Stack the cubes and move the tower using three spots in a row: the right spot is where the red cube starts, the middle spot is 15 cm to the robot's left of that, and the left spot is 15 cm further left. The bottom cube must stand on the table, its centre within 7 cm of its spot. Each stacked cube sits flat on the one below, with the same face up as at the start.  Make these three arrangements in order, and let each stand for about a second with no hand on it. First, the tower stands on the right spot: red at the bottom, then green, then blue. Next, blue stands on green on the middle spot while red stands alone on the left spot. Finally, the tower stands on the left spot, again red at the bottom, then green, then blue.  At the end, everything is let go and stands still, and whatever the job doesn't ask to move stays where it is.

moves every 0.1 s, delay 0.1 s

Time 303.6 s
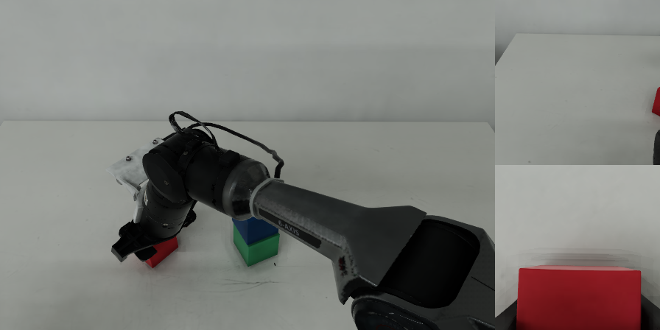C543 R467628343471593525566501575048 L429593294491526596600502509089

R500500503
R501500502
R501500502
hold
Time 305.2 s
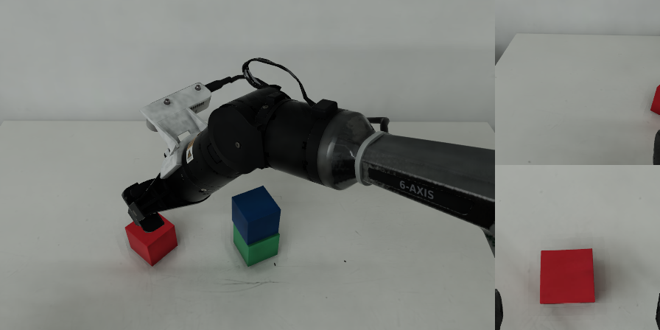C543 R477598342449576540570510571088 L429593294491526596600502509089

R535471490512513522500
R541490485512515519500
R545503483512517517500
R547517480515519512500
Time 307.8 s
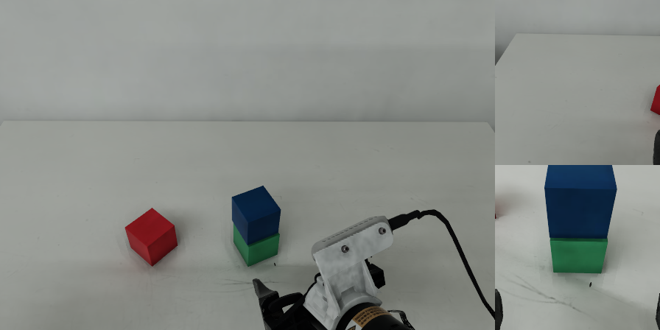C543 R514615325463549579590498544088 L429593294491526596600502509089

R482515536
R481516537
R482517536
R483517534
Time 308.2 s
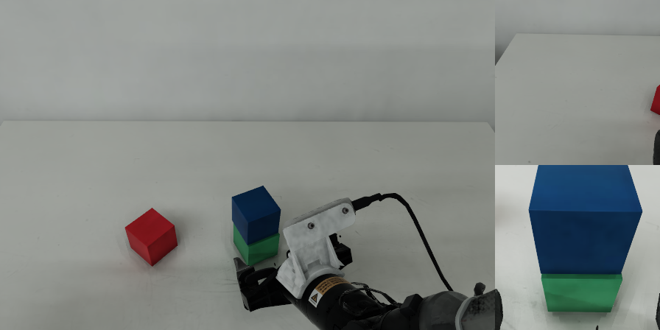C543 R508622338463549579590498544088 L429593294491526596600502509089

R486512528
R489508522
R494501513
R498496506
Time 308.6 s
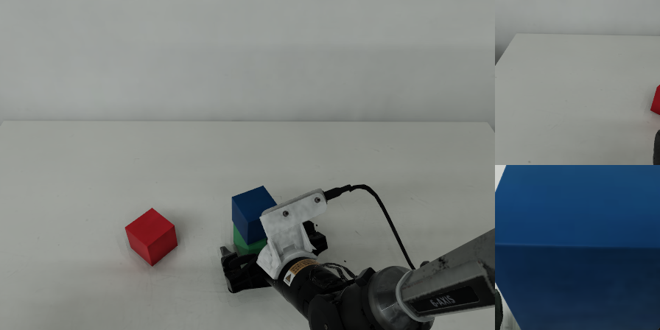C543 R504628345463551578590498544088 L429593294491526596600502509089

R500492503
R500491502
R500491502
R500491502
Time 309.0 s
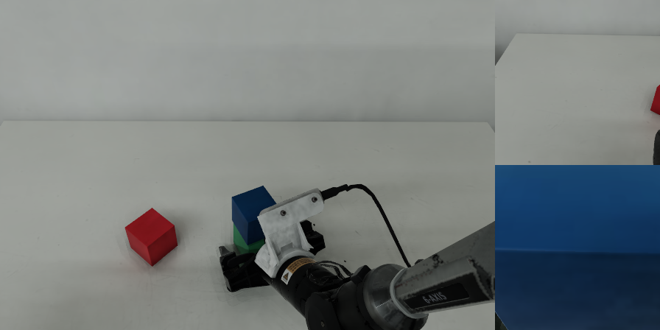C543 R504629345463551578590498544088 L429593294491526596600502509089

R500491502
R499492502
R499494501
R499496500
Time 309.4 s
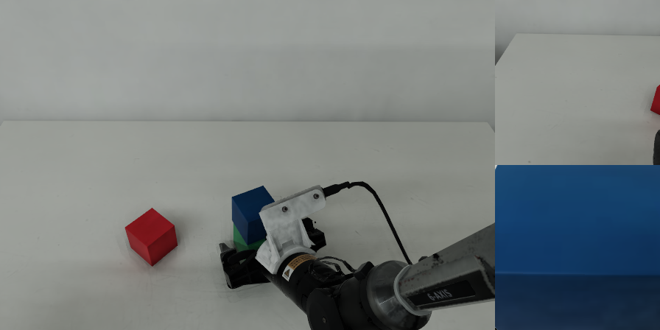C543 R504627346462550578590499544088 L429593294491526596600502509089

hold
hold
hold
hold
R500501500500499500460
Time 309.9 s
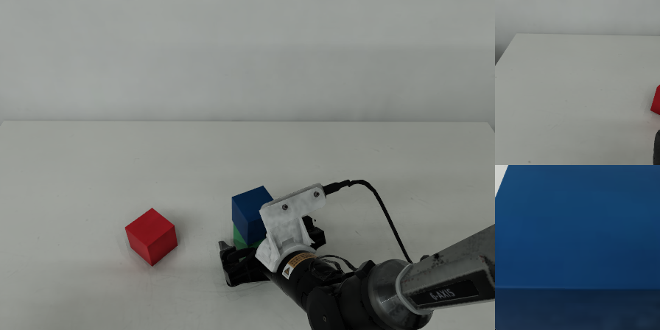C543 R504626346462550578590500544088 L429593294491526596600502509089

R500501500500499500460
R500501500500500500460
R501501500500500500460
R501501500500500500460
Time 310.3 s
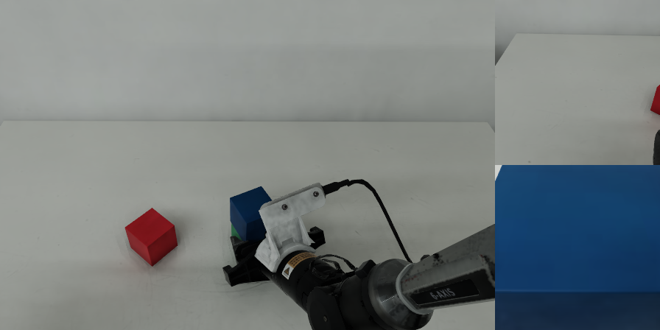C543 R503626346462550578590500544048 L429593294491526596600502509089

R501501500500500500460
R501501500500500500460
R499491500
R498481500
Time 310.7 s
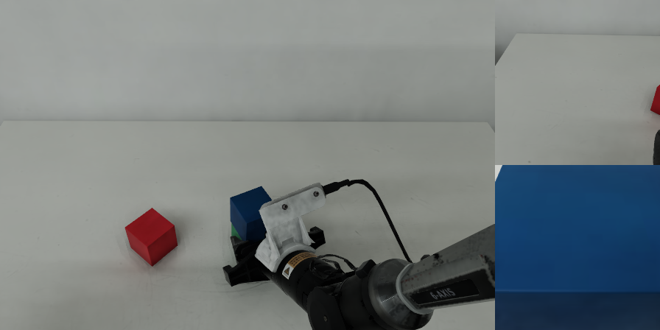C543 R503626346461550578590500544048 L429593294491526596600502509089

R488467500500496500490
R478458500500493500490
R462456500500487500490
R452459499500482500490
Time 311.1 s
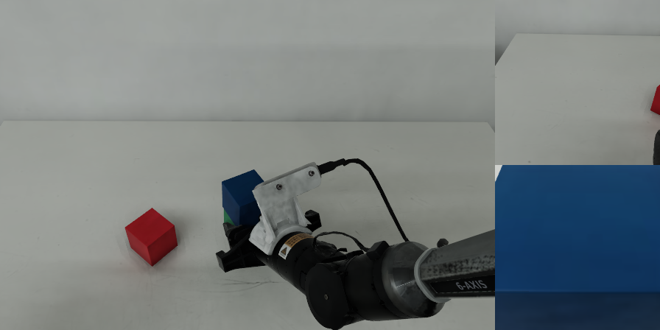C543 R498615347457550575587501550048 L429593294491526596600502509089

R444468497500479499490
R439473496500477499490
R440484495500480499490
R443495495500482499490
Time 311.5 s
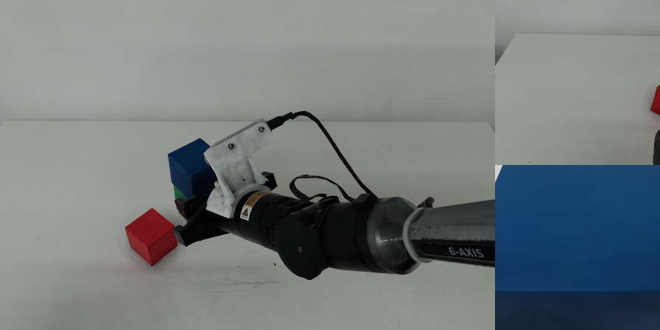C543 R479605347440550563573501569048 L429593294491526596600502509089

R453503495500488499490
R462505496499493500490
R477500498500497500490
R487496498
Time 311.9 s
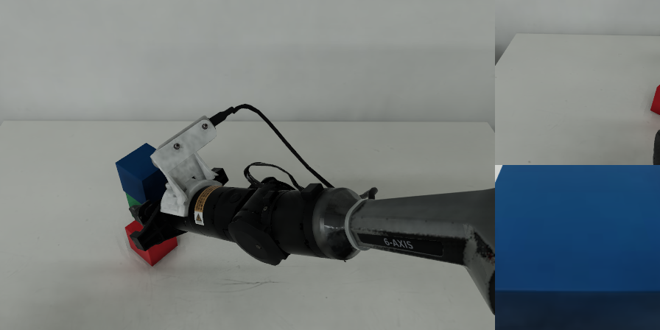C543 R467609346435552555565500576048 L429593294491526596600502509089

R494492499
R496490500
R496490500
R496490500
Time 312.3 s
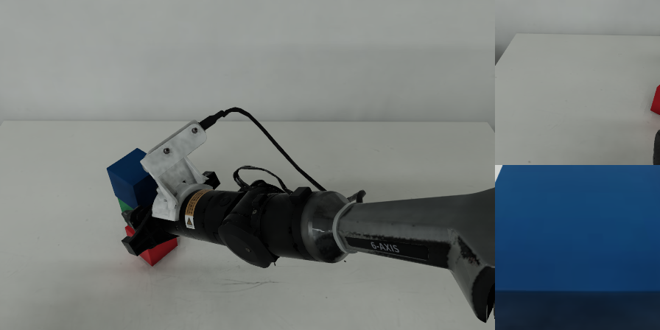C543 R466609345435552555564499577048 L429593294491526596600502509089

R497492500
R498494499
R499495500
R499495500
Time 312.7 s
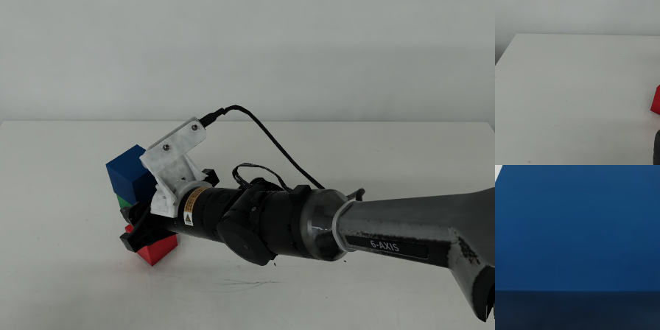C543 R465609346435552555565500576048 L429593294491526596600502509089

R500496500
R500497500
hold
hold
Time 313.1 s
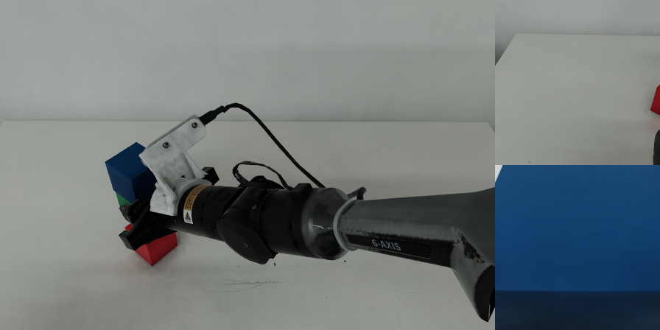C543 R465608346434551555565500576048 L429593294491526596600502509089

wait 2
R500504500
R500508500499500501490
R500511500
R500514499
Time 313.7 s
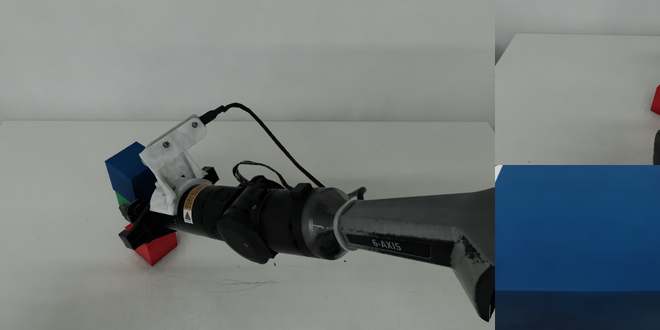C543 R465607346434550556565501576048 L429593294491526596600502509089

R500517499
R500518499
R501516499
R501513499
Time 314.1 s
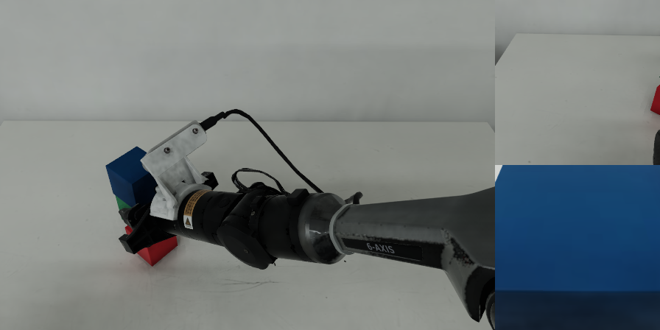C543 R465610346434550555565501576048 L429593294491526596600502509089

R501511499
R501509499
R501509499
R501509499
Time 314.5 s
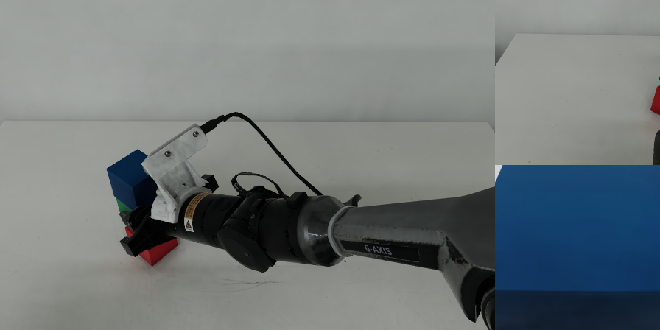C543 R465611346433550555564501576048 L429593294491526596600502509089

R501507500
R500505500
hold
hold
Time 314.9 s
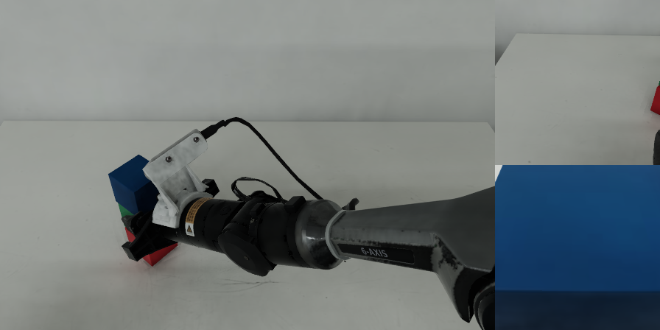C543 R465613346434551555564501577048 L429593294491526596600502509089

hold
hold
R500499500500500500540
R501499499500500500540
R507494494500500500534
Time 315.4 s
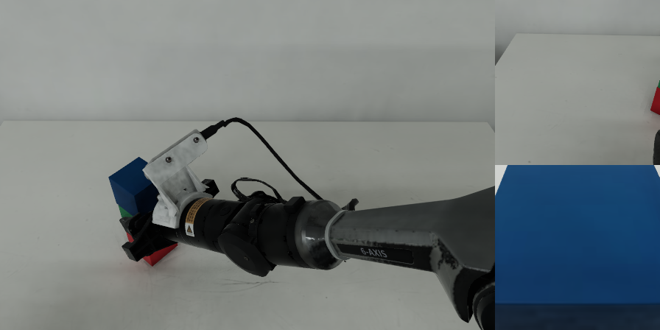C543 R465613346434551555564501577074 L429593294491526596600502509089

R514490488500500500515
R525481479
R532472473
R537469470
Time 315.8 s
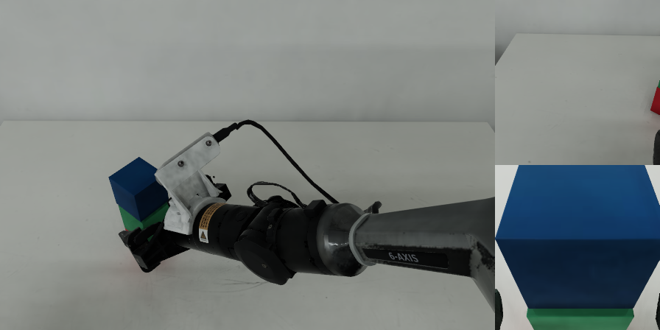C543 R472609339434552555564501577088 L429593294491526596600502509089

R538469469
R532476473
R526484478
R516494488
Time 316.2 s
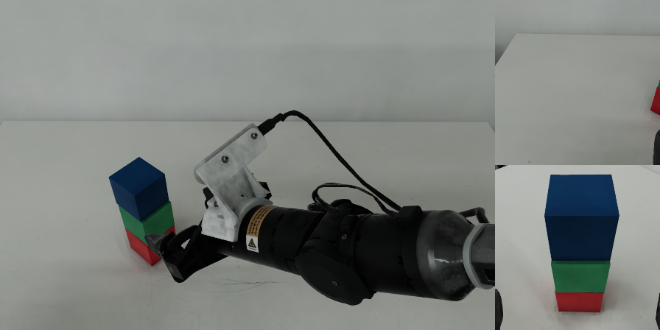C543 R483597330433549556564502576088 L429593294491526596600502509089

R508503494
R503507499
R502509500
R502509500
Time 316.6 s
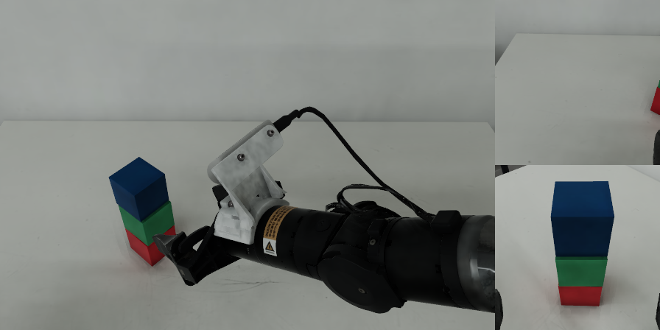C543 R484595329432548556564502577088 L429593294491526596600502509089

R502509500
R502509500
R502508500
R502507500
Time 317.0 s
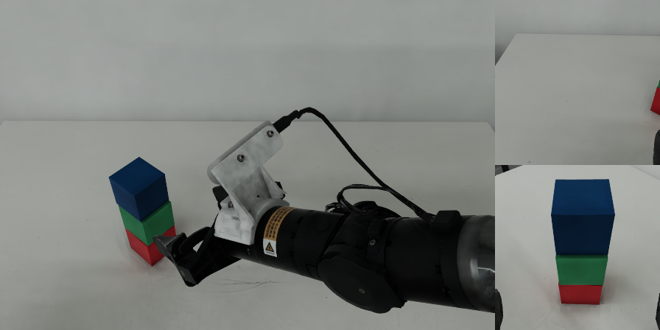C543 R485596329433549555564502577088 L429593294491526596600502509089

R501506501
R501504501
hold
hold
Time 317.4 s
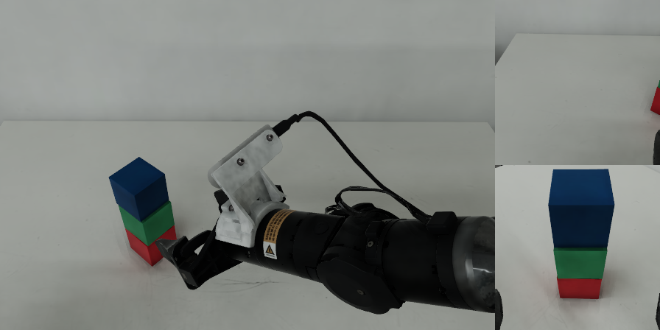C543 R485597329433550555564502577088 L429593294491526596600502509089

hold
hold
hold
hold
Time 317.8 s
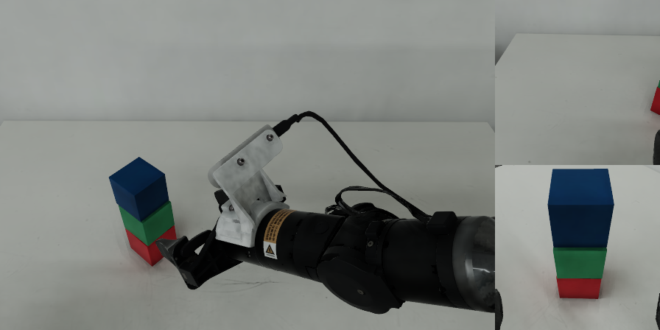C543 R485597329433550555564502577088 L429593294491526596600502509089

hold
hold
hold
hold
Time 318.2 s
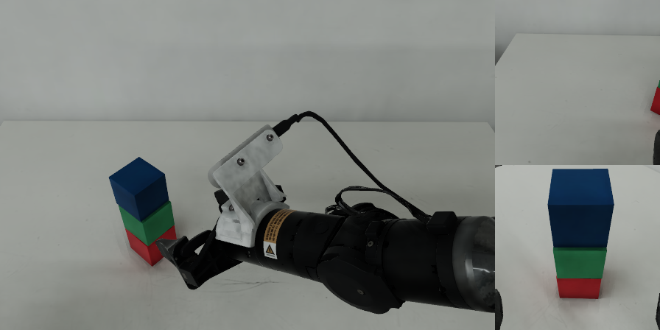C543 R485597329433550555564501577088 L429593294491526596600502509089

hold
hold
hold
hold
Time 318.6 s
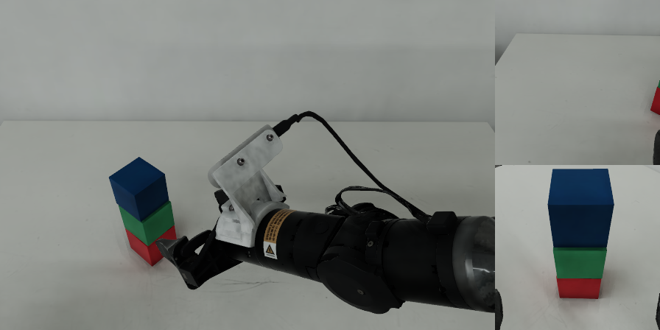C543 R485597329433550555564501577088 L429593294491526596600502509089

done
